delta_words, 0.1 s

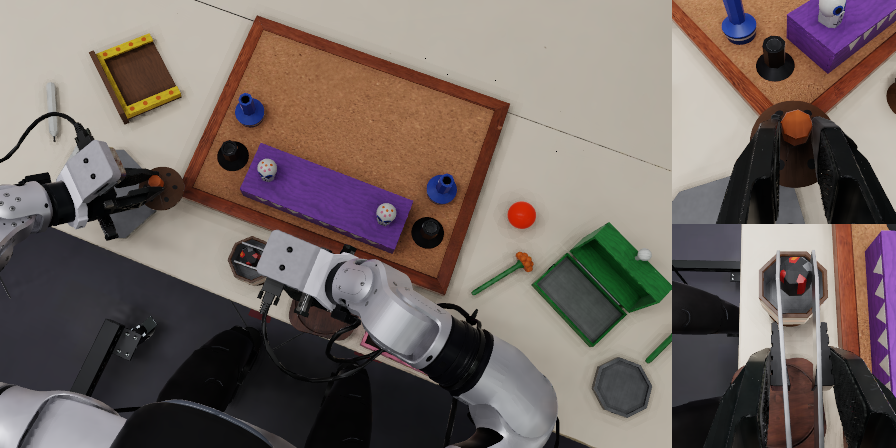R -50 743 110, -55 80 24, 36 -3 93, 31. L -234 755 226, 72 58 37, 47 -2 -88, 17. Camera 849, 0 97 22, 100 0 0

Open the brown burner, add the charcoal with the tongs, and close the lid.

R right 1 down 11 tipaway 0 close 13 L right 0 tipaway 0 close 17
